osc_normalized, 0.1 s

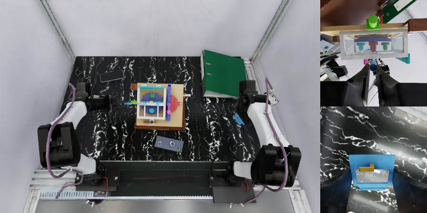R 257 -380 143, 27 -50 -82, -92 -40 -6, 66. L 318 191 163, 41 -73 -55, 80 -2 61, 12. Camera -178 10 968, 51 1 -86, 0 -100 -1

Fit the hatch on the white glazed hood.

[0.050, 0.060, 0.034, -0.044, -0.018, 0.107, 0.45, 0.000, 0.000, 0.000, 0.000, 0.000, 0.000, 1.00]
